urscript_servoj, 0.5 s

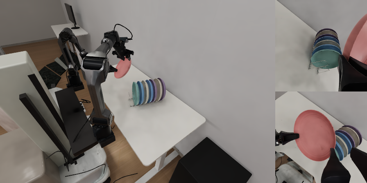R joints 48 89 -90 -16 60 11, 317 -32 412, 52 27 -81, 60 -79 12, 37. L joints -20 88 -13 19 -56 -65, 300 132 246, 76 -59 -29, -11 -55 83, 5. Camera -91 -764 805, 44 64 -64, 83 -56 0
servoj([0.8377, 1.5505, -1.5695, -0.2783, 1.0467, 0.1981]) # right
rq_move(160) # right
servoj([-0.3493, 1.5433, -0.2308, 0.3358, -0.9854, -1.1274]) # left
rq_move(243) # left

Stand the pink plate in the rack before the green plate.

servoj([0.8222, 1.5837, -1.5427, -0.2827, 0.9852, 0.2035]) # right
rq_move(164) # right
servoj([-0.3493, 1.5408, -0.2299, 0.3358, -0.9932, -1.1274]) # left
rq_move(255) # left
